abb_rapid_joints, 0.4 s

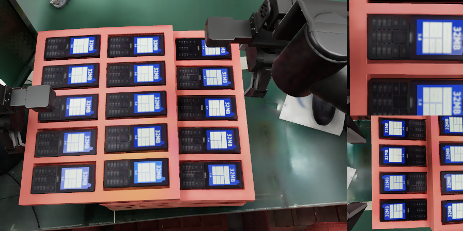R joints -55 -36 63 -100 21 58 88, 483 -151 239, 1 17 -98, 100 -4 0, 101. L joints -54 64 -78 -94 2 23 -63, 432 336 138, -1 -17 -99, -100 4 0, 106. Camera 159 27 914, 34 -2 -94, -7 -100 0
T_ROB_R: MoveAbsJ [-54.6,-36.5,63.2,-100.4,20.9,58.1,87.8], vmax, fine, tool0;
T_ROB_R: g_MoveTo 100.9;
T_ROB_L: MoveAbsJ [-54.1,63.5,-77.5,-93.8,1.8,23.1,-62.7], vmax, fine, tool0;
T_ROB_L: g_MoveTo 106.0;

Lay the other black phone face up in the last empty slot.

T_ROB_R: MoveAbsJ [-55.6,-42.3,64.0,-105.2,16.3,58.2,86.2], vmax, fine, tool0;
T_ROB_R: g_MoveTo 106.5;
T_ROB_L: g_MoveTo 106.6;
